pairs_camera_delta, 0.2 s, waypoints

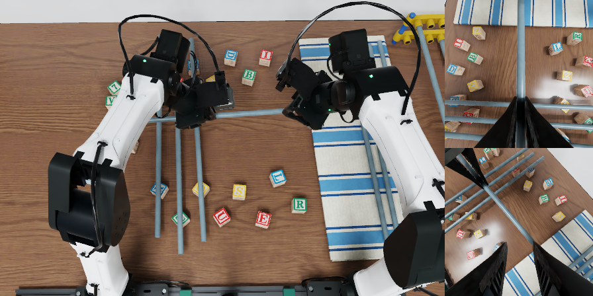R 147 -89 804, -46 4 89, 53 -79 31, 40. L -26 -74 855, 52 23 82, 10 94 -33, 12. Camera 925, 0 -35 -94

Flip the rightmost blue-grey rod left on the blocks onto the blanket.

R: position x=-3 y=+9 z=+1 rotation rx=+8.6 ry=-2.2 rz=-13.0 grip=+1 | L: position x=+11 y=-15 z=+1 rotation rx=+2.8 ry=+7.9 rz=+10.8 grip=-12
